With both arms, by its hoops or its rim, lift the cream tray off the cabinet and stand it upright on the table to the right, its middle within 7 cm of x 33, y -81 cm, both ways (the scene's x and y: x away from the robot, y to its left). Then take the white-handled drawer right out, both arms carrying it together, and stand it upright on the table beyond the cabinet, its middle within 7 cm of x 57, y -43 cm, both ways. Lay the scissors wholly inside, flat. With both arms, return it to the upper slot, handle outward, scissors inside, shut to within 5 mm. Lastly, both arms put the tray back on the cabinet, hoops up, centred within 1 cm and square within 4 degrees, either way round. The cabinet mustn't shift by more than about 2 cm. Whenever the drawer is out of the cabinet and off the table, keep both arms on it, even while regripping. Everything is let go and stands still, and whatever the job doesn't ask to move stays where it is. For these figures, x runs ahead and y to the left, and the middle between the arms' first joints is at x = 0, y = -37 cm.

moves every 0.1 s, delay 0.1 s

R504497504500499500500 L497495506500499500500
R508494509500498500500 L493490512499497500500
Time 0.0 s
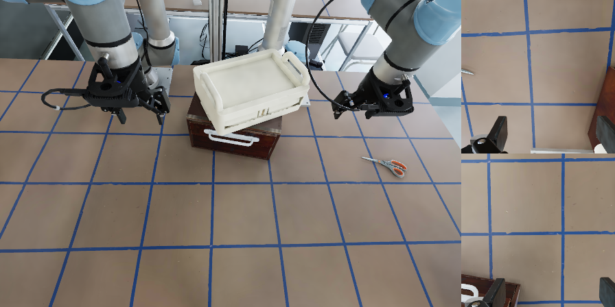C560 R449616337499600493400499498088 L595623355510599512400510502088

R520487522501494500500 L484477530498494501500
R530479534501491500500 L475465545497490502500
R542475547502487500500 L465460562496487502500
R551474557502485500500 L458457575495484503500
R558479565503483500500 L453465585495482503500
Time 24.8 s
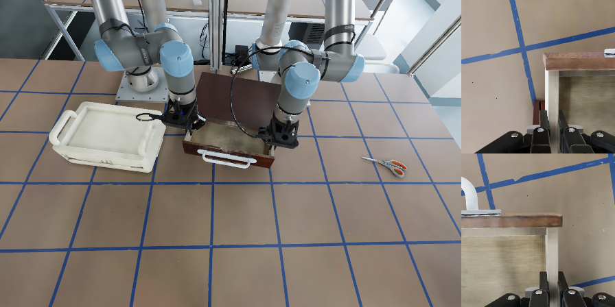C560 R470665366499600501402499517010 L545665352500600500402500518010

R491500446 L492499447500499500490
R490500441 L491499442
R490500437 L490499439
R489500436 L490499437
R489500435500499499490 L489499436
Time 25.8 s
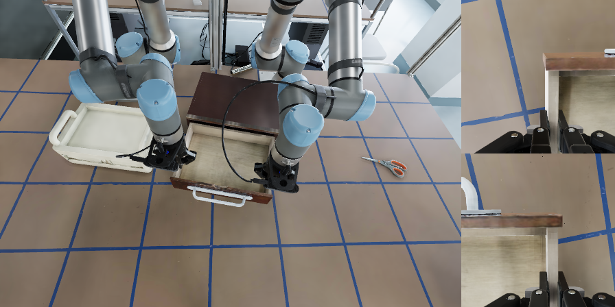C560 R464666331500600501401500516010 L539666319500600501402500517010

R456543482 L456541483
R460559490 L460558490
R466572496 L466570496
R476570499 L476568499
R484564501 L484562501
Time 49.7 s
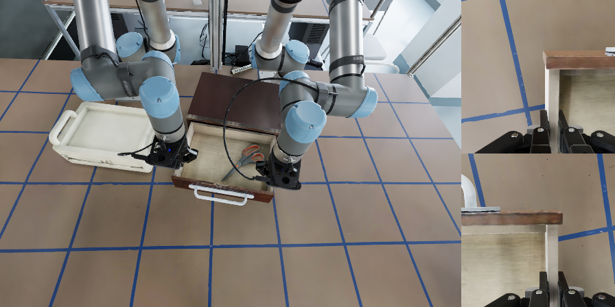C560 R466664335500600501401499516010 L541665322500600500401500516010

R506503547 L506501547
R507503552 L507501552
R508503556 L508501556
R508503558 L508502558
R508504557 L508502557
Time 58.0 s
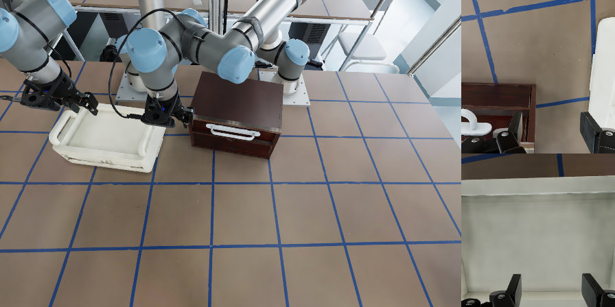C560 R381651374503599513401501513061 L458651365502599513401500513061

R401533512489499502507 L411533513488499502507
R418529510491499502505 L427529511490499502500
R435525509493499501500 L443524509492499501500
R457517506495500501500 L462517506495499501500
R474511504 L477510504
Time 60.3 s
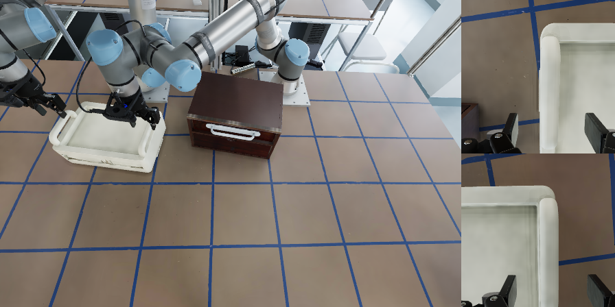C560 R349662378500600500401500512069 L430662369500600500401500511069

R502537516500500500487 L501536515500500500487
R501538513500500500479 L500537512500500500479
R501537509500500500479 L500536509500500500479
R501528506500500500488 L500527505500500500490
R501519503500500500492 L500519503500500500492
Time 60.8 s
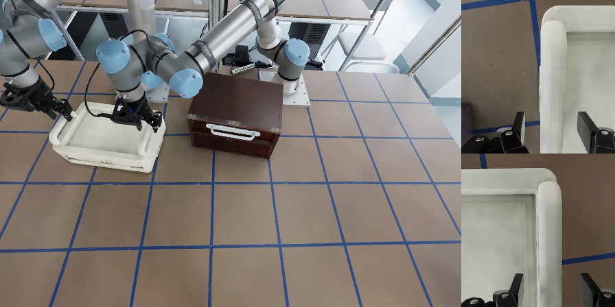C560 R349671381500600500401500512054 L430671372500600500401500511053

R501512502 L499512502
R500507501 L499507501
R500505501500499500460 L499505501500500500460
R500504501500499500460 L499503501500500500460
R500503501500500500460 L499502501500500500460
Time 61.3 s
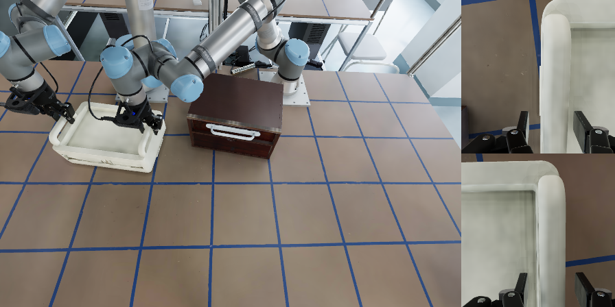C560 R349675382500600500401500512048 L430675373500600500401500511048

hold
R500501500500500499465 L500501500500500500465
R500500500501500500477 L501500500500500500477
R500500500501500500477 L501500500500500500477
R500491500501500500477 L501492500500500500477
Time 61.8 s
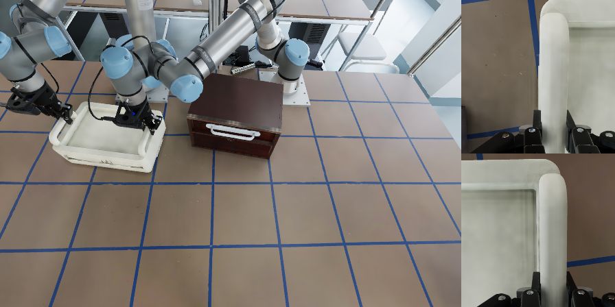C560 R350676382500600500401500511023 L430676373500600500401500511023

R500483500 L501484500
R500461500 L501461500
R499439499 L500439499
R499420499 L500420499
R499407499 L500407499
R499400500 L501400499
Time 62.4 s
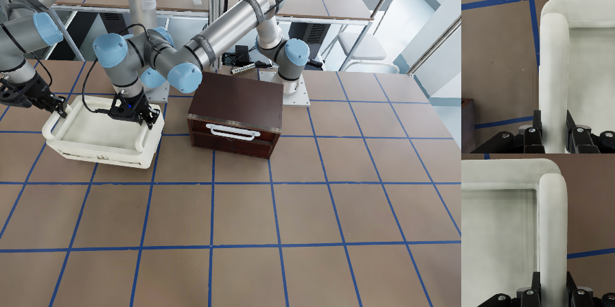C560 R350664382501600501401500511023 L430664373500600500401500511023

R500396500 L502396500
R508396501 L509395500
R515396501 L517396500
R534406502 L535405501
R551415502 L552414501
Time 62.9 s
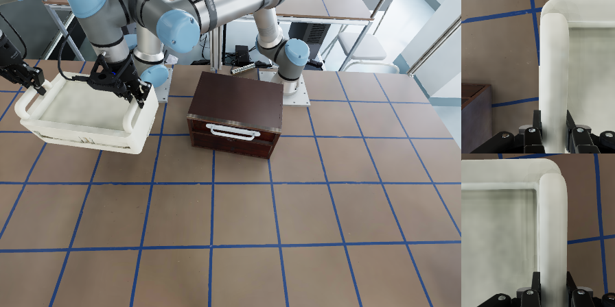C560 R351635382501600501401500511023 L431635373500600500401500511023

R569434503 L570434501
R582451504 L584450502
R592469505 L593468502
R597481505 L599480502
R600489506499501500490 L601489502
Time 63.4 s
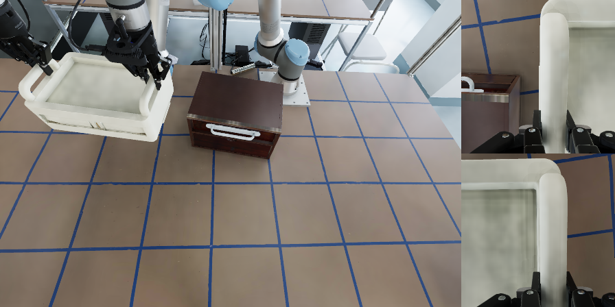C560 R371616382500600501401500511023 L451617373500600500401500512023

R601493506 L603493503500501500490
R602496507 L603496504
R603497508 L604497505
R603498511 L604498508
R603499514 L604499510
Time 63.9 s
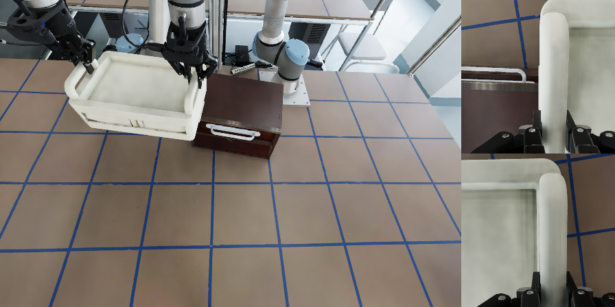C560 R402615383501600500401501512023 L482615374500600501401500512023

R603499519500501501490 L604500514499501500490
R602500523 L604501517
R602501528500502501490 L603501522499502500490
R601501532 L602501526
R600502538500502500490 L601502531
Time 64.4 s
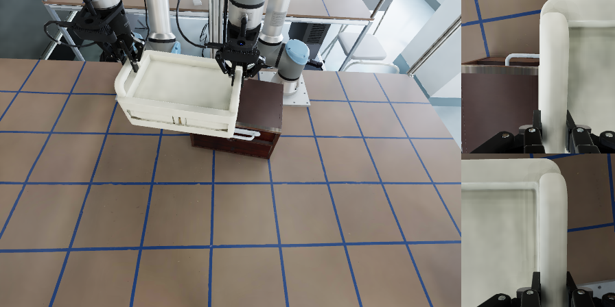C560 R433615389500600500401500513023 L513615378500600501401500513023

R600502542500503500490 L600503535500502500490
R596502545 L596504537
R592503546 L593504538500502500490
R575502539 L576503533
R560501532 L561502527
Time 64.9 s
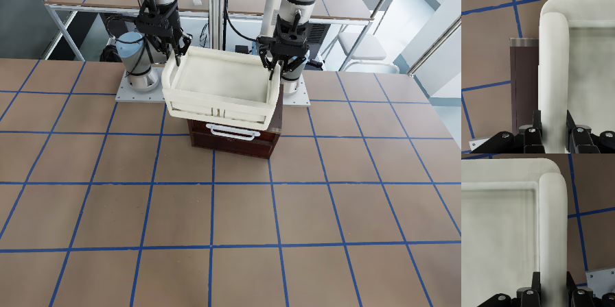C560 R463617400501600501401501515023 L542616388500600501401500515023

R539500522 L540501518
R523499514 L524500511
R512498508 L513500506
R505498505 L507499503
R502498503 L504499501
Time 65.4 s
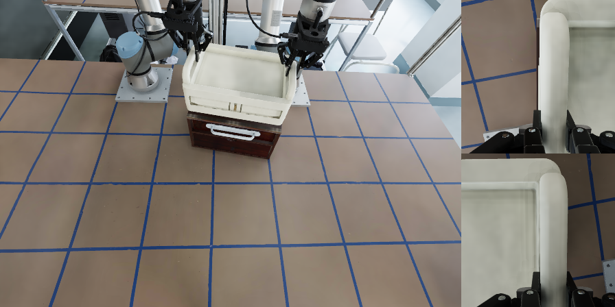C560 R475617407500600501401500516023 L554617394500600501401500516023

R501498502 L503499500
R500498501 L502499500
R500498501 L502499500
R500498501 L501498500
R500498501 L501498500
R500498501 L501498499
R500498501 L501498499
R500498501 L501498499
R499498501 L501498499
R499498501 L501498499
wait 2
R499504500 L501504499
R499509499 L501509498
R499513499 L501514498
R499517499 L500517498
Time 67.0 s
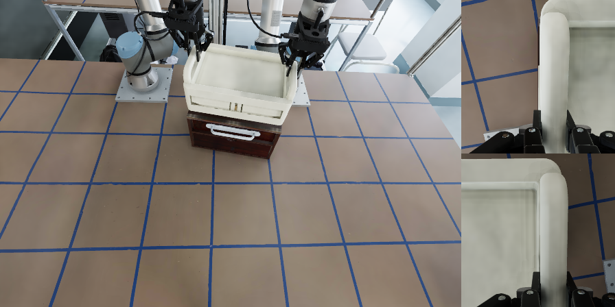C560 R475618407500600500401500516023 L555618394500600501401500516023

R499516499 L500517499
R499515500 L500515499
R499511500 L500511499
R499507500 L501507499
R499504500500501500534 L501504500499500500534
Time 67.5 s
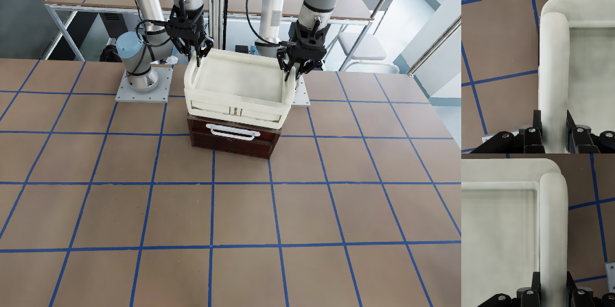C560 R475622407500600500401500516023 L555622393500600501401500516023

R499502501500501500534 L501502500499500500534
R499501501500501500534 L500501500499500500534
R499501501500501500534 L500501500500500500534
R499500501500500500528 L499501500500501501527
R499500500500500500511 L499501500500501501512
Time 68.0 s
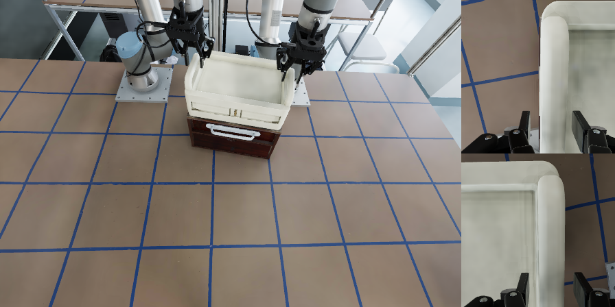C560 R475623407500600500401500516052 L555623393501600500401501516051

hold
hold
hold
hold
R500490500500500500505 L500490500500500499505
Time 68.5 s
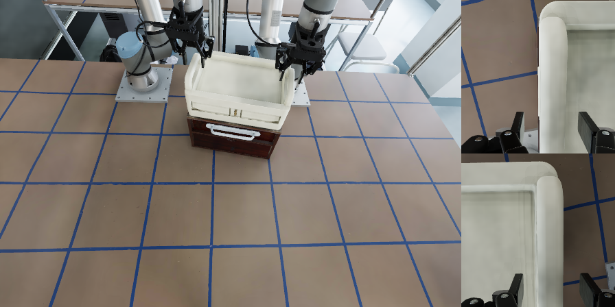C560 R475623407500600500401500516057 L555623393500600500401500517057

R501480500500500500505 L501479500500499499505
R501455500500500500517 L501455500500499499517
R501434500500500500517 L501434500500500499517
R501432500500500500518 L500431500500500500518
R501436500500500500517 L500436501500500500517
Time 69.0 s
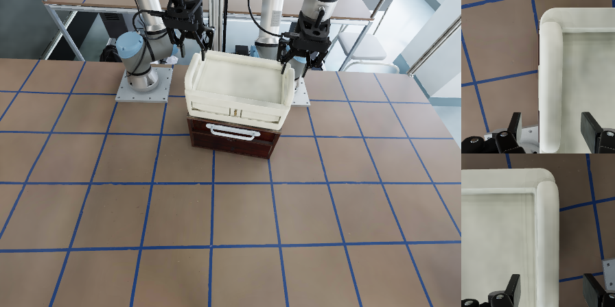C560 R475614407500600500401500516067 L555614393500600500401500516067

R501455500500500500507 L500454501500500500507
R501471500500500500505 L500471501500500500505
R501484500 L500484500
R501492500 L500492500
R501496500 L500496500
